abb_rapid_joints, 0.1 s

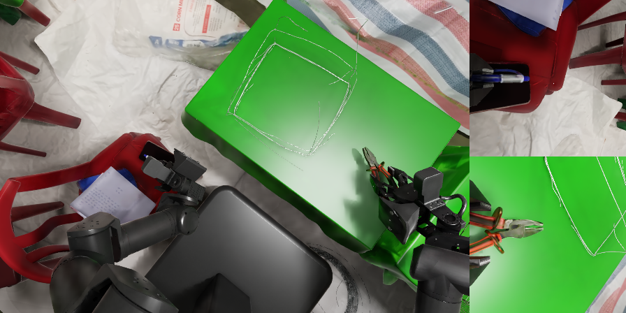R joints -6 -24 21 -103 6 49 45, 472 -134 60, 41 53 -74, 79 -61 0, 48. L joints 17 36 -45 -79 92 -56 69, 165 460 -124, 1 70 -71, 100 -2 0, 8. Camera 237 200 872, 9 6 -99, 51 -86 0
T_ROB_R: MoveAbsJ [-5.6,-23.5,20.5,-103.1,6.2,49.2,45.3], vmax, fine, tool0;
T_ROB_R: g_MoveTo 47.9;
T_ROB_L: MoveAbsJ [16.6,35.9,-44.8,-79.2,92.1,-55.7,68.5], vmax, fine, tool0;
T_ROB_L: g_MoveTo 8.3;

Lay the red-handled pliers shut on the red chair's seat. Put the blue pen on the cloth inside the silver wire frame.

T_ROB_R: MoveAbsJ [-5.7,-23.5,20.4,-103.2,6.2,48.7,45.2], vmax, fine, tool0;
T_ROB_R: g_MoveTo 2.1;
T_ROB_L: g_MoveTo 0.0;
